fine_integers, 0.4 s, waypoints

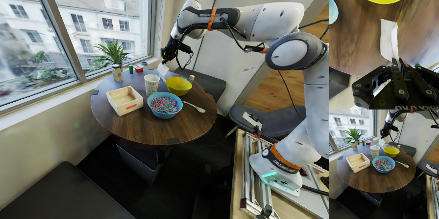R 814 -135 130, 33 10 -94, 44 86 25, 8. Camera 410 529 374, 33 -67 -66, -83 -54 13
81373,-13513,13035,7025,27397,2667,846

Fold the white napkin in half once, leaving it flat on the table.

84174,-9109,10777,7181,27352,2552,18
